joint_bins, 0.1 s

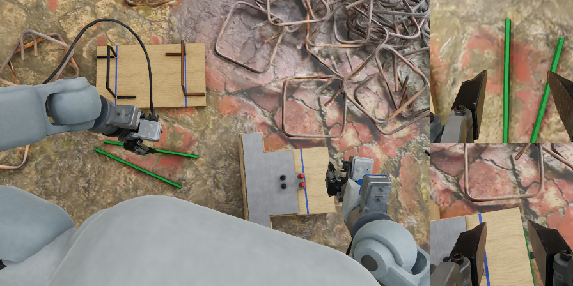R joints -67 14 -20 136 77 -16 45, 309 -209 266, 56 15 -82, 26 -96 0, 33. L joints 48 -12 31 -116 -17 24 32, 244 215 182, 6 -40 -91, -99 -15 0, 49. Camera 108 20 1174, 18 6 -98, 31 -95 0

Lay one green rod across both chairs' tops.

128 128 128 128 128 128 128 87 129 126 129 132 130 125 127 71
